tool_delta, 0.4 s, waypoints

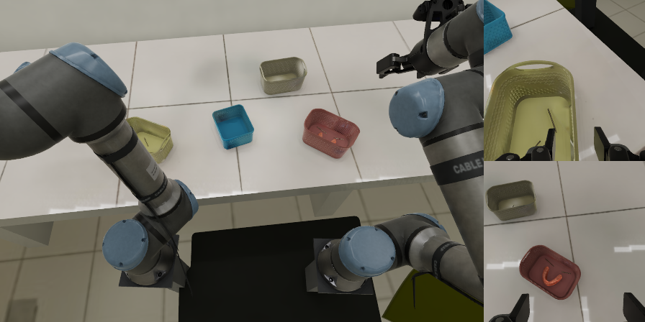R 376 498 523, 2 87 50, 100 -1 -3, 88. L -438 804 557, 64 74 -21, -38 7 -92, 40. Camera 940, -1 87 49, 100 1 0

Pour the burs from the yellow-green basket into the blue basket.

L488502552500500500501
